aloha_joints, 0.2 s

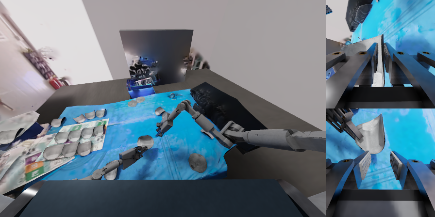R joints -53 100 69 -85 38 88 -41, 453 41 236, 4 46 -89, 100 -3 3, 37. L joints 90 83 -37 -83 78 15 -43, 372 139 134, 62 -63 -47, -66 -9 -74, 9. Torso joints 257. Base. Camera 57 -2 869, 73 0 -68, 0 -100 0
[1.565, 1.442, -0.651, -1.447, 1.362, 0.257, -0.744, 0.12, -0.931, 1.739, 1.211, -1.477, 0.672, 1.528, -0.711, 0.45, 0.257, 0.000, 0.000, 0.000]

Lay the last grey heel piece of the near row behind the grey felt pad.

[1.512, 1.430, -0.592, -1.445, 1.264, 0.251, -0.634, 0.00, -0.911, 1.751, 1.176, -1.447, 0.669, 1.500, -0.688, 0.48, 0.257, 0.000, 0.000, -0.001]
